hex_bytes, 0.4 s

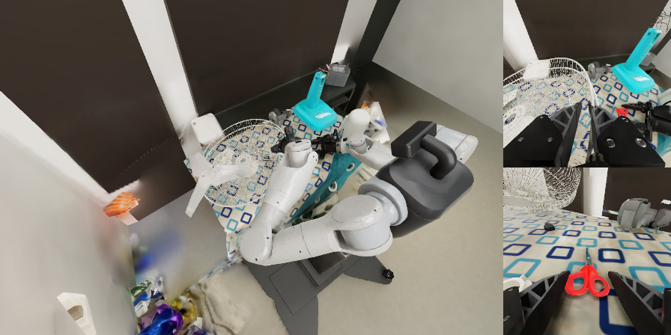R 300 989 758, -86 44 26, 28 0 96, 60. L 141 775 636, -7 61 79, 97 -13 19, 11. Camera 996, 0 84 54, 100 0 0

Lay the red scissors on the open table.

8067FC7FF7EA80080B0AA800800800800800800FFF
